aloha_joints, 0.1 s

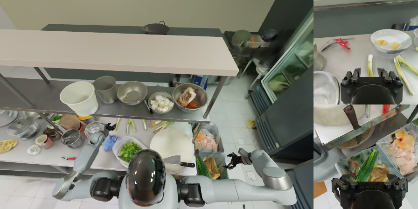R joints -73 -25 -16 84 59 17 -52, 279 -575 75, 19 37 -91, 85 -53 -4, 100. L joints 78 -33 -34 -107 -62 40 -12, 566 407 97, 81 -4 -59, -9 -99 -5, 48. Camera -116 -41 1249, 63 3 -77, 5 -100 0
[1.359, -0.570, -0.601, -1.869, -1.073, 0.700, -0.202, 0.47, -1.279, -0.434, -0.279, 1.465, 1.028, 0.304, -0.902, 0.99]

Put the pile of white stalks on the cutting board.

[1.281, -0.577, -0.489, -1.839, -1.083, 0.680, -0.266, 0.47, -1.261, -0.478, -0.310, 1.496, 1.036, 0.300, -0.885, 0.99]
